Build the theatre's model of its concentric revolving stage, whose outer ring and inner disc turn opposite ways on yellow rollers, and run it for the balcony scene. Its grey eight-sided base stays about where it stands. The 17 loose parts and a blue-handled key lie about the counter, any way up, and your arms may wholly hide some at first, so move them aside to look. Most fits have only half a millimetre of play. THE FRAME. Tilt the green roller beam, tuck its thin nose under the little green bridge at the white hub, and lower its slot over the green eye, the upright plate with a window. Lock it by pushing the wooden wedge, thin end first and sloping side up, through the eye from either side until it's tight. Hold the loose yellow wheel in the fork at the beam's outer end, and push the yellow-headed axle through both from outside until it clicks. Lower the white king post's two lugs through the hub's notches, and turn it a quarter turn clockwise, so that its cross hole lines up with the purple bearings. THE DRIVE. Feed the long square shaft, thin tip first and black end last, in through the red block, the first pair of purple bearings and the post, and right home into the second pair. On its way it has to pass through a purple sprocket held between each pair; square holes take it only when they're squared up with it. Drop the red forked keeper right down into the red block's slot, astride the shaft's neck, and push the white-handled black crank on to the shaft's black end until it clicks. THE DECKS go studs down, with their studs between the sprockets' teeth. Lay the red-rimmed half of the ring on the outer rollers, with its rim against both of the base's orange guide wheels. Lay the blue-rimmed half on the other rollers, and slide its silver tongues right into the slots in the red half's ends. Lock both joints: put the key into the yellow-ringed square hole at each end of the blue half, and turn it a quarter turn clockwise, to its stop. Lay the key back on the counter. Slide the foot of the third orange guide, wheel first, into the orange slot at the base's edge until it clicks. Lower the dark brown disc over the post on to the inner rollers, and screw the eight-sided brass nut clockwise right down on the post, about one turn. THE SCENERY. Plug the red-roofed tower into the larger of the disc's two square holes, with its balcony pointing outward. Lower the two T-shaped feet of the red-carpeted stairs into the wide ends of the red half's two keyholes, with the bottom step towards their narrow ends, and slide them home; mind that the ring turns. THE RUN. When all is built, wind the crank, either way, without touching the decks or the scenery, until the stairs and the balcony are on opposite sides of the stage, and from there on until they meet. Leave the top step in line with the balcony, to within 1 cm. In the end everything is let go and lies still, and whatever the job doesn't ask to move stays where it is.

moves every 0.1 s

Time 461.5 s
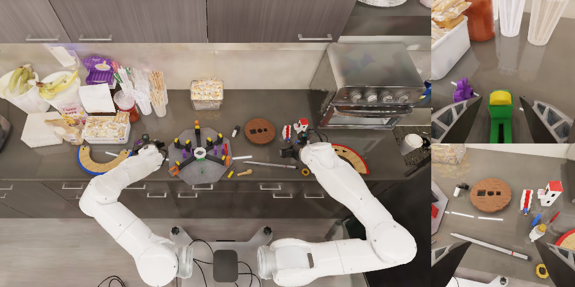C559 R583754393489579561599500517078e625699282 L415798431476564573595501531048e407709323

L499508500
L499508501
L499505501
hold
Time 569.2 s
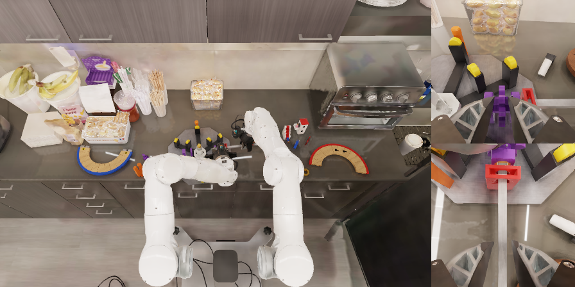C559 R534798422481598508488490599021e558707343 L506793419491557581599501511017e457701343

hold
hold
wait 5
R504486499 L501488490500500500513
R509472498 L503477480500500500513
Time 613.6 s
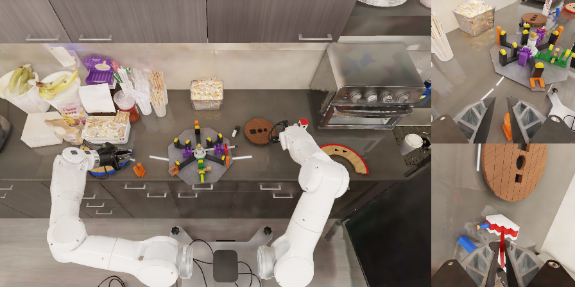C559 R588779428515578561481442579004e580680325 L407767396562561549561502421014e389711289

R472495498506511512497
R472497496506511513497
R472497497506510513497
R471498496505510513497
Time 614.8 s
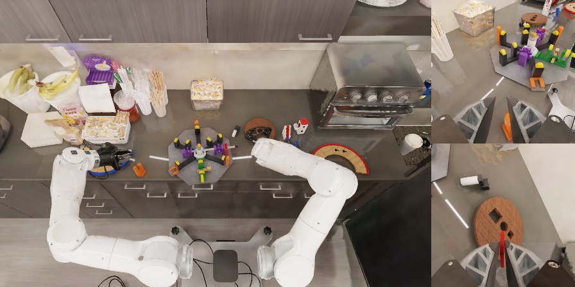C559 R553778425504567574553436556004e589686325 L407767396562561549561502421014e389711289

R472502496504509515497
R473503496503509515497
R474503496503509514497
R474503496504508514497
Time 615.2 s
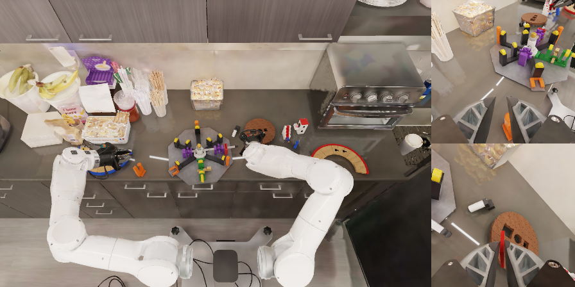C559 R542778424500563578573447543004e589691329 L407767396562561549561502421014e389711289

R475504496503508515497
R476504496502508515497
R477503497503508514497
R477504497503507514497
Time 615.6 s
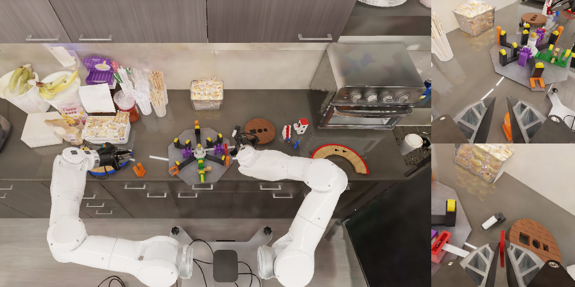C559 R532779423496558581588463531004e588696332 L407767396562561549561502421014e389711289

R475506496502507515497
R475506496502507515497
R483504497501504509497
R486504498501503508497
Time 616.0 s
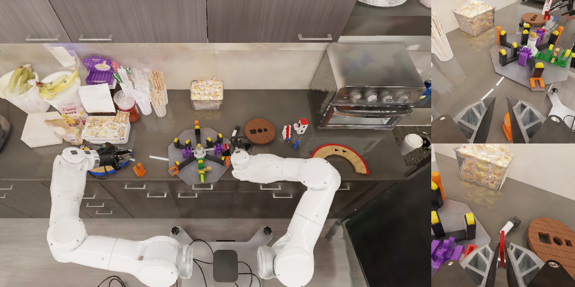C559 R523781422493555583595479522004e587701335 L407767396562561549561502421014e389711289

R485503499502505510497
R486505497501504509497
R491503499500502505497
R494503499500502504497
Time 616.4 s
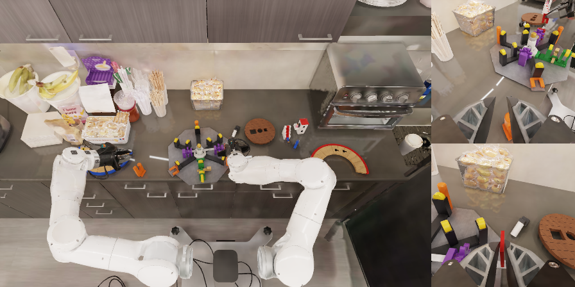C559 R519782421491553585598489517004e585705337 L407767396562561549561502421014e389711289

R493501500501503505497
R492502499501502505497e491499503
R493502500501502504497e491497503
R495502500501502503497
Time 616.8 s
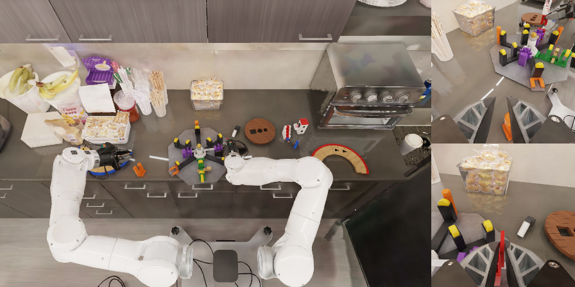C559 R516783421490551586599496513004e583705339 L407767396562561549561502421014e389711289

R494502500500502504497
R494502500500501504497
R497500500
Re495495500
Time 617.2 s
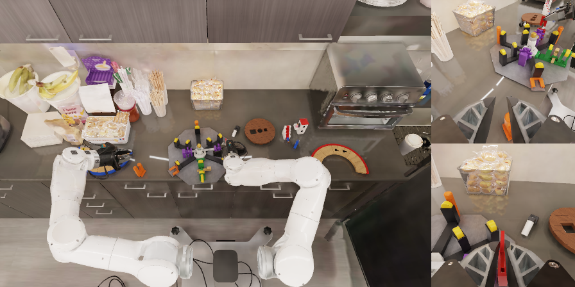C559 R514784420490550586599500512004e582707339 L407767396562561549561502421014e389711289

Re495495500
hold
hold
hold
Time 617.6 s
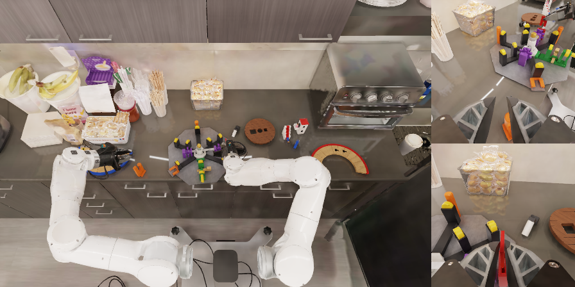C559 R514783420490550586599500512004e581706339 L407767396562561549561502421014e389711289

R501503500
R501506500
R500507500
R500507500501500499497e491497502
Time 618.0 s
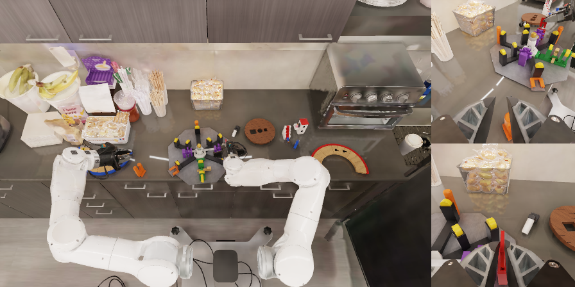C559 R514785420490550586599500512004e581706340 L407767396562561549561502421014e389711289

R500507500e490496502
R500506501
R501504501
R501506501
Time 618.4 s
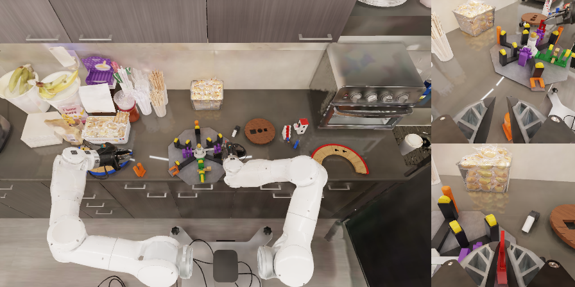C559 R514788420490549586599500512004e578706340 L407767396562561549561502421014e389711289

R500507500
R500506500e492496501
R500506500e490495501
R500506500
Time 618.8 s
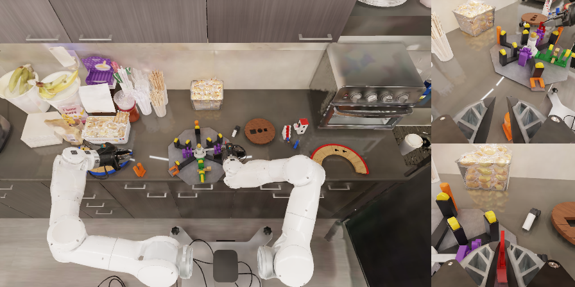C559 R514790420490549586599500512004e576705341 L407767396562561549561502421014e389711289

R500506500
R500506500
R500506500
R500504500
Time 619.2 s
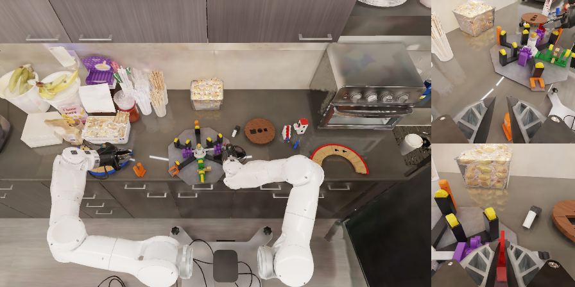C559 R514791420490549586599500512004e575706341 L407767396562561549561502421014e389711289

R500503500e494496500
Re494496500
hold
R500500500500500500514
